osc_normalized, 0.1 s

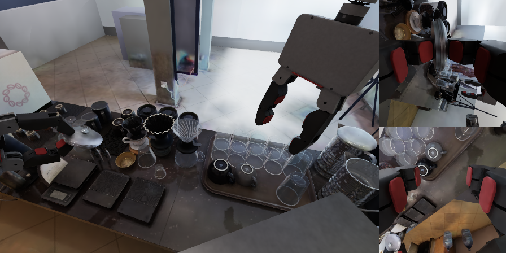R 412 -382 334, -1 14 -99, -98 -18 -2, 106. L 654 219 276, 36 -85 -38, 15 -35 93, 3. Base. Head -18 42. Camera 133 -18 702, 70 -23 -67, -31 -95 0

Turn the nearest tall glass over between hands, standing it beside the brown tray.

[-0.077, -0.149, -0.138, -0.055, -0.007, 0.032, -1.00, 0.043, 0.162, -0.112, 0.011, 0.007, 0.093, 1.00, 0.000, 0.000, 0.000, 0.000, 0.000]
